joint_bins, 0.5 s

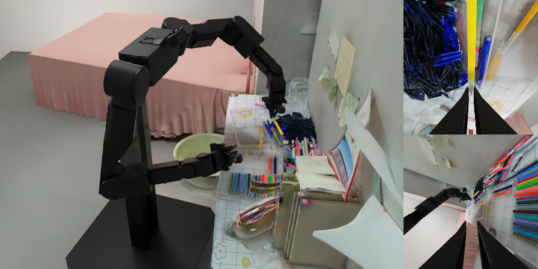R joints 6 15 20 -110 -80 1 46, 431 -12 166, 40 91 -13, 31 -27 -91, 19. L joints 68 -62 -103 73 60 -36 -47, 499 438 65, -1 1 -100, -85 -52 0, 8. Torso joints 60. Base. Camera 716 -1203 1067, -27 78 -56, 94 33 0

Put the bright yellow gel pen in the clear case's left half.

128 128 128 128 128 128 128 48 128 138 129 156 129 143 117 0 128 128 128 128
